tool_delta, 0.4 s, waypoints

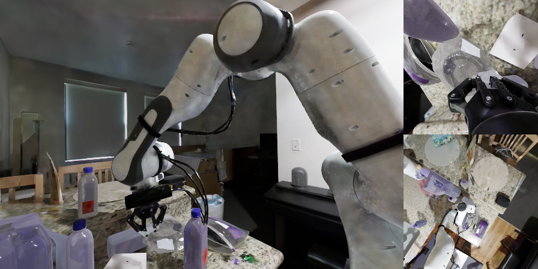R -183 339 572, 13 99 5, -90 14 -42, 25. Camera 406, 0 -1 100, 100 2 0

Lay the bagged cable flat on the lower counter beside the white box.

R505506530497499505476
